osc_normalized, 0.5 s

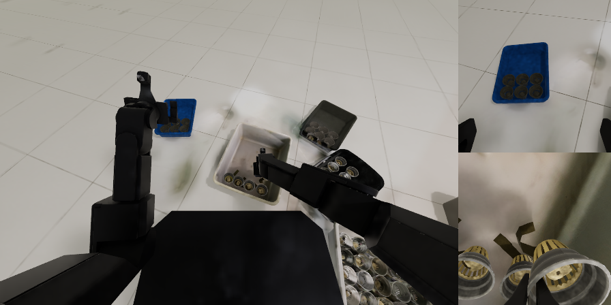R 498 -153 116, 0 -16 -99, -3 -99 16, 5. L 609 270 475, 84 10 -53, 3 -99 -14, 99. Base. Camera 219 26 833, 50 0 -87, 0 -100 0

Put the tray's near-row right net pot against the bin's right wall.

[-0.013, 0.060, -0.223, 0.029, -0.013, 0.024, 1.00, 0.000, 0.000, 0.000, 0.000, 0.000, 0.000, -0.99, 0.000, 0.000, 0.000]
